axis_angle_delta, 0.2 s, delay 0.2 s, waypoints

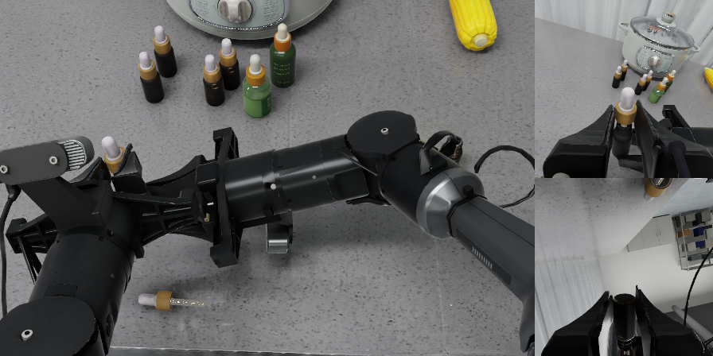R 319 115 112, -10 96 -27, -99 -6 16, 21. L 319 133 183, 90 6 -44, 13 -98 14, 19. Camera 11 -15 690, 51 4 -86, 3 -100 -2

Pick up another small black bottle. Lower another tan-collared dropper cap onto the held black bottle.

right position: 0.1 0.0 0.0; rotation: 0.16 -0.61 0.77 0.4; gripper: 1.1
left position: 0.0 -0.2 -1.2; rotation: 0.35 0.85 0.40 1.5; gripper: 0.6
